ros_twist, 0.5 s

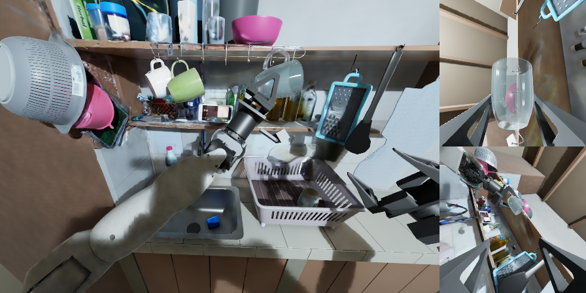R 425 -267 563, 51 69 51, -27 -44 86, 89. L 546 -60 709, 36 -57 74, 88 -6 -47, 70. Base. Camera 145 59 742, 90 0 -44, 1 -100 1

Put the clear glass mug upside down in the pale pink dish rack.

right_twist: {linear: {x: 0.000, y: 0.000, z: 0.000}, angular: {x: 0.00, y: 0.00, z: 0.00}}
right_gripper: {position: 0.089}
left_twist: {linear: {x: -0.002, y: 0.005, z: 0.006}, angular: {x: -0.02, y: -0.02, z: 0.01}}
left_gripper: {position: 0.030}
cmd_vel: {linear: {x: 0.000, y: 0.000}, angular: {z: 0.000}}
